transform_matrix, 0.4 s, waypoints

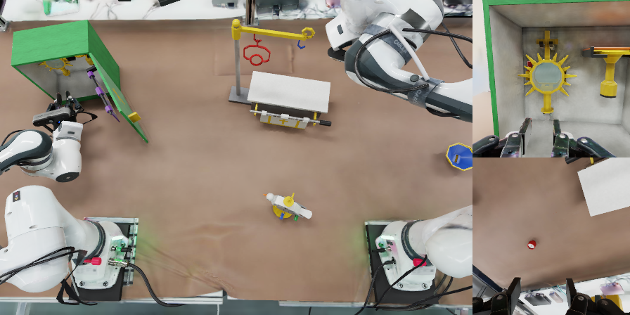R 505 -336 391, 28 -44 -85, 56 79 -23, 55. L 535 712 110, 96 28 -8, 28 -96 0, 27. Camera -38 26 1051, 32 2 -95, 0 -100 -2
right matrix: -0.777 0.563 0.282 0.505 0.414 0.795 -0.444 -0.336 -0.474 -0.228 -0.850 0.391; gripper: 0.055
left matrix: 0.078 0.282 0.956 0.535 0.019 -0.960 0.281 0.712 0.997 -0.004 -0.080 0.110; gripper: 0.027

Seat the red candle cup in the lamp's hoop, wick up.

right matrix: -0.527 0.793 0.304 0.555 0.528 0.586 -0.615 -0.431 -0.666 -0.163 -0.728 0.270; gripper: 0.054
left matrix: 0.078 0.280 0.957 0.535 0.019 -0.960 0.280 0.712 0.997 -0.004 -0.080 0.110
